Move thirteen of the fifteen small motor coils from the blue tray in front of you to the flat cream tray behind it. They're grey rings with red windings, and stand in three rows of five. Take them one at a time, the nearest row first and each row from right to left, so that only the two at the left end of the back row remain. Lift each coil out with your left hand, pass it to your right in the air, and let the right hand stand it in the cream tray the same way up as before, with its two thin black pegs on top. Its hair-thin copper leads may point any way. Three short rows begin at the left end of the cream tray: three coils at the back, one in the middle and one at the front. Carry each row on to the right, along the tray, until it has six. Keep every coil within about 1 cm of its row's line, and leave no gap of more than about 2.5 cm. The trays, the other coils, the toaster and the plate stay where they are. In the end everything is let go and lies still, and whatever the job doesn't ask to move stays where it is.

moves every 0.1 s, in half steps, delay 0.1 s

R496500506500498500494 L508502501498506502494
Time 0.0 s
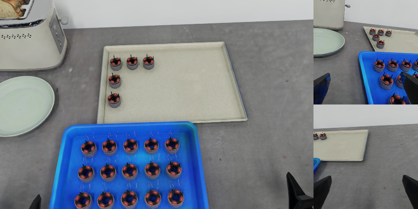C554 R570617294487522597599505512088 L437620285517525595596475489088

R491500509500496500494 L518502501498510506494
R484498519500492498491 L536500505497522512490
R478496526502488498493 L548496508497530516493
R469492536504482498490 L555494509496536520490
R462488543506480499493 L562494507496540520493
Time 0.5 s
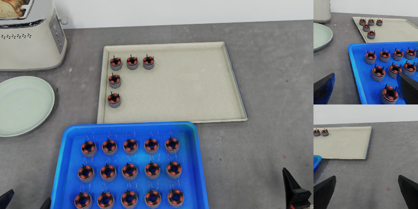C554 R568619298483526595599505516076 L443623286528533590595480478075

R458486549506478497491 L562494507496540520490
R455480552508476497494 L561496509496540520493
R455482554508476497491 L561496509496540520490
R454486552506474499493 L562498507496540520493
R454490552504474498490 L562498507497540518490
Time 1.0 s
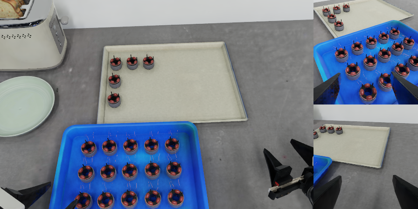C554 R560619310468527591595503532062 L456623288548546575586490450060

R454492550504474496493 L560500507497540518493
R454494548504476496493 L560500505495540518493
R454498548502476496500 L560502503494540520500
R454498548500476496500 L560506501492540519500
R454502546500474496500 L560508501490540519500
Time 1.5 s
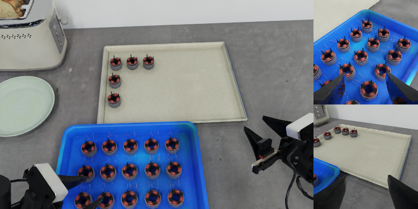C554 R551618323453528584587500549050 L469624291560558554568497427049

R454506544498474498500 L560510501491542517500
R454508542496476498500 L558510501491542517500
R457508539498478496500 L558510499491542517500
R461510535498478496500 L556508497491540517500
R474510518496486498500 L535508493493526511500
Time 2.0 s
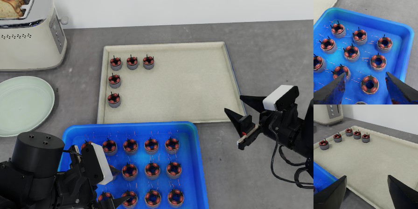C554 R542618335440529575578498563050 L483625294564571530543499410049

R479510510496488500500 L531508493493524509500
R479510512496488500500 L535508495491526511500
R479510512498488498500 L535506495493526509500
R486508505498492498500 L521506492494518505500
R486508503498494500500 L519504494494514503500
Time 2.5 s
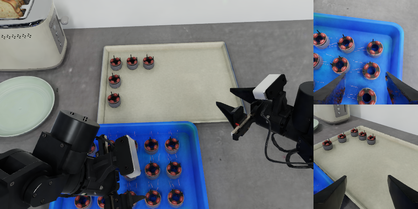C554 R539618339435530570573497568050 L490626295561578516527498404049

R486508505496494500500 L521504494494514503500
R486508505496492500500 L521504494496514504500
R488510505498492500500 L519504494494514503500
R490510501498494500500 L515502493496512504500
R490508503 L515504493496512504500
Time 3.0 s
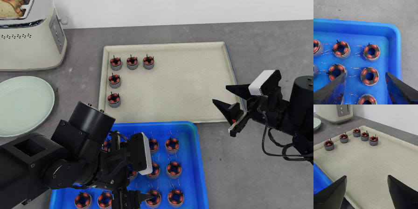C554 R537619341433531568571497571050 L494626296559581509519497402049

R488506505498494500500 L515504493494512503500
R490510503498494500500 L510504495496510502500
R492510497 L507504493496506500500
R494510496 L505502492
R494508498 L505502492
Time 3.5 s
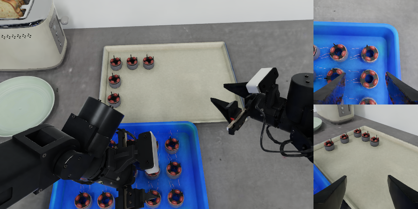C554 R537619342432531567569497572050 L496627296557582505515496401049

R494508498 L505502492
R494508498 L507502493
R496506498 L504502494
R496502498
hold
hold
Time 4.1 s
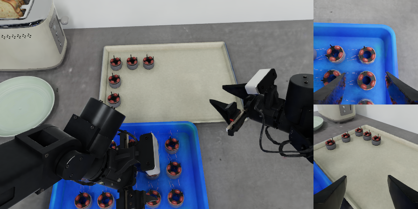C554 R536620342432532566569497573050 L496627295558582503513494401049

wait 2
L508514501
L518528499
L530548500
L538560501
L526544504
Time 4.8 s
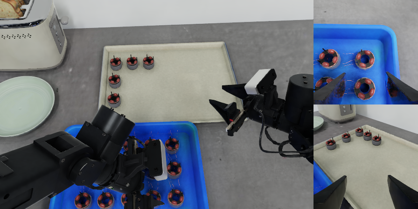C554 R536620342432532566569497573050 L500633294558582501512493401049

L523536508504498502500
L527538510
L525540508
L517530507
L507514509502496500472
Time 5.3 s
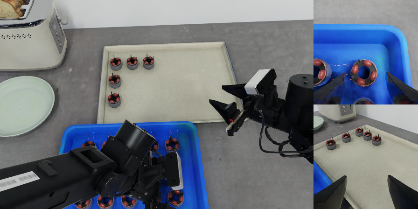C554 R536620342432532566569497573050 L507643295557582501511494401049

L501508506502496500472
L498504504500496502484
L498504504500498502487
L498504502500498502487
L498504502502498502487
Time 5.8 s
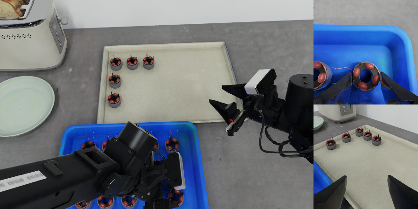C554 R536620342432532566569497573050 L508644295557582502512494401035

L498504502
L498504504
R494502500498494498500 L498488504
R486504497498488496500 L498474502
R472510494497480494500 L498448506
R465516491495472492500 L499422508
R473514492497478494500 L500434506
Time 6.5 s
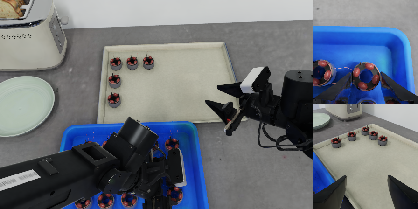C554 R533620342427534559562496579050 L507639296555583503513495401035

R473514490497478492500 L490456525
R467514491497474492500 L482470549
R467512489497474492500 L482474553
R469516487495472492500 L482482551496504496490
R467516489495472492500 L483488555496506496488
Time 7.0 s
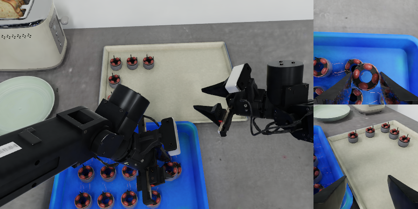C554 R526622341419540544545494589050 L504630307555583505515496401028

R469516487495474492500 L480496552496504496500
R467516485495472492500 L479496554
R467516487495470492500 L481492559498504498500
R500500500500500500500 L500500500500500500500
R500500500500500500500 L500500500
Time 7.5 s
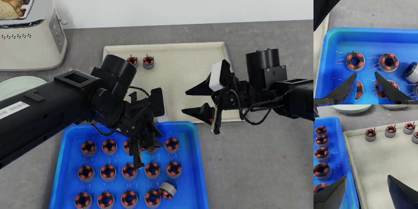C554 R519625340415545526527494596050 L499630321556583505515496401021

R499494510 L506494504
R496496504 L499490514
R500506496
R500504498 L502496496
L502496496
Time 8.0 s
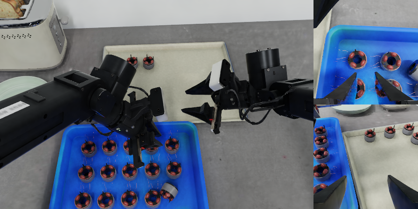C554 R519624341415545527527493596050 L499630322555583506516496401021

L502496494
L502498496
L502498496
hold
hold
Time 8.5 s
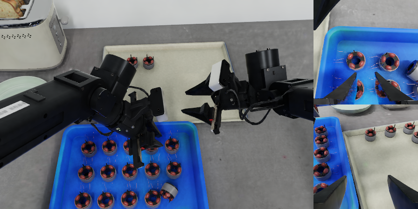C554 R519625341415545527527494596050 L499630321556583505515495401021

hold
L500498496498496502500
L501498492496492506500
L503500484489484511500
L504498480485478517500
L504496478484472521532
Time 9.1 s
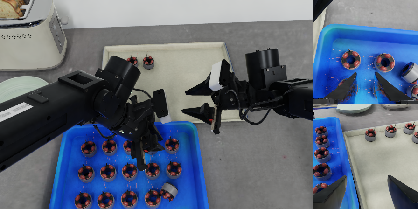C554 R519625341415545526527494596050 L500630319552585503520491403021

L502496476484468523532
L500498476486466523519
L498498476488466521500
L500496478490464521500
L500496478492464521500
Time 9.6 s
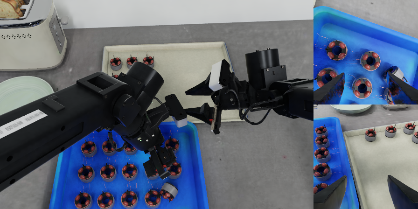C554 R519625341415545526527494596050 L502630312537593502543485411052

L500496478494464522500
L500496478496464522500
L500494480500464520500
L500496480502464520500
L500496480504464518500
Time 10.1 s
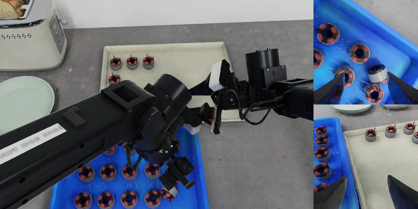C554 R519625341415545526527494596050 L503629305521598505566489425052

L499494482504466518500
L497494492505476512500
L495496494507478511500
L495500492507478511500
L497498490507478513500
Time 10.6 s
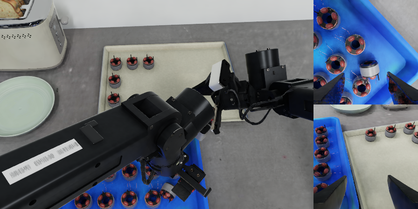C554 R519625341415545526527494596050 L505629300510599509579498439052

L497496490507480511500
L497496494509480511500
L496498498509484509500
L496498500507486507500
L494500501507488507500
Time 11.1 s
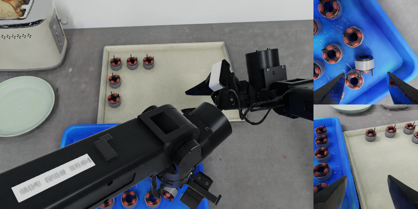C554 R519625341415545526527494596050 L506628296503599513586504449052

L494500503505492506500
L496500506506494504500
L496500506506496504500
L495498508506496504500
L495498508504498502500
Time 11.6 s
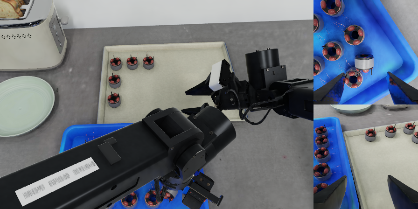C554 R519625341415545526527494596050 L506628295501599514587507452052

L496500506
L496500504
hold
hold
hold
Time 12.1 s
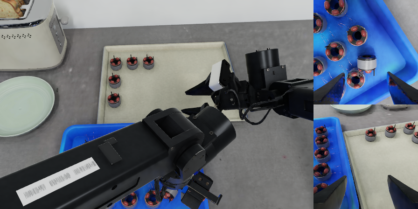C554 R519625341415545526527494596050 L505628296499599516588508453052

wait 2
L502512502
L502526504
L501544506500500502500
L503558508
L501558508
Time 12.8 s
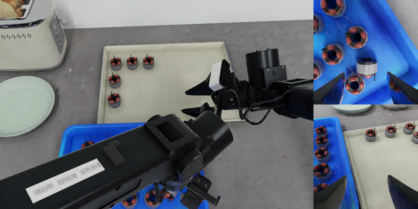C554 R519625341415545526527494596050 L505633296499599516588508453052

L503548508498500502500
L503536508
L501530506
L502516504500500500468
L500510500500502500468
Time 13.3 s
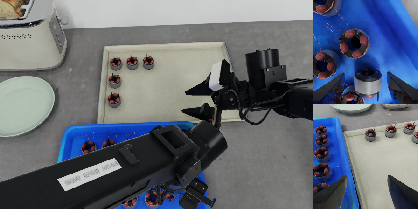C554 R519625341415545526527494596050 L505642298498599515588509454046

L500506498500502500481
L498506498500500502487
L498506498498500502487
L498506498498500502487
L498506498
L498504498
L498504498
L498504500
L500488498
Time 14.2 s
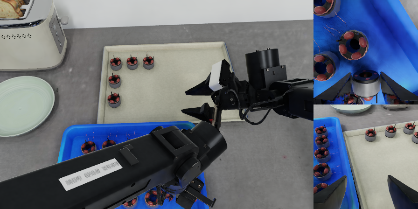C554 R519625341415545526527494596050 L505643298499599515588509453035

L500470498
L500444498
L502424498
L504428498
L504444496
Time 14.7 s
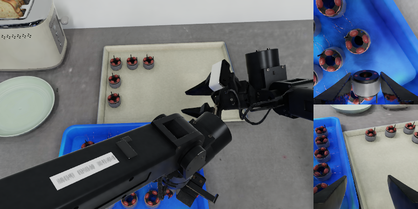C554 R519625341415545526527494596050 L505635298497599514588510453035

L502468496
L502478498
L504482500
L504482502504500494490
L506482502504500494490
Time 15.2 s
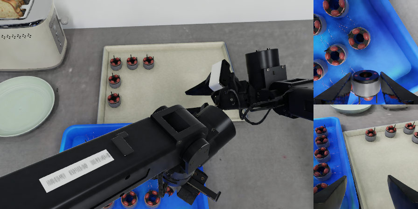C554 R519625341415545526527494596050 L505631298496599513588510453035

L506484502
L506490502
L504494502
L502496500
L502496500
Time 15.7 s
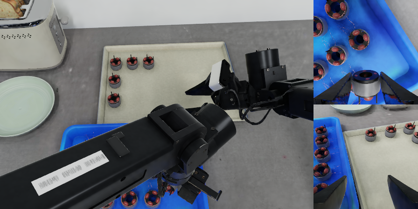C554 R519625341415545526527494596050 L505630298498599515588509453035

hold
hold
hold
R498488498502500500500 L498482498
R496476496506500499500 L498464498
R496466496518500498500 L491458509495494494490
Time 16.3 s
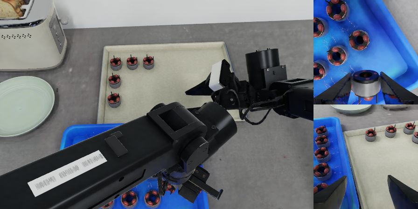C554 R519624341415545526527494596050 L506627298499599515588509453035

R496464498531500495500 L486462523489486487490
R496464502539500493500 L481478531484478481490
R494462503543500494500 L484490529482476476490
R494460501545502496500 L488498525480476474490
R494458501545504496500 L494496528480478472490
